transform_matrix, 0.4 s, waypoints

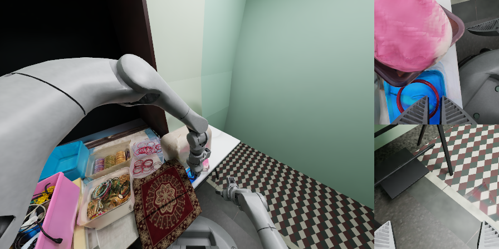R 430 -236 -200, 48 -2 -88, 0 -100 2, 119. L 424 -3 13, 5 3 -100, -82 -58 -6, 16. Base. Camera 48 26 651, 84 2 -55, 1 -100 -2
right matrix: 0.876 0.000 0.482 0.430 0.010 -1.000 -0.019 -0.236 0.482 0.021 -0.876 -0.200; gripper: 0.119
left matrix: 0.576 -0.816 0.049 0.424 -0.817 -0.576 0.033 -0.003 0.001 -0.059 -0.998 0.013; gripper: 0.016
base: 0.000 0.000 0.000

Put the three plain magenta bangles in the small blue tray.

right matrix: 0.876 0.000 0.482 0.429 0.010 -1.000 -0.019 -0.236 0.482 0.021 -0.876 -0.200
left matrix: 0.577 -0.815 0.045 0.422 -0.817 -0.576 0.034 -0.002 -0.002 -0.056 -0.998 0.013; gripper: 0.012
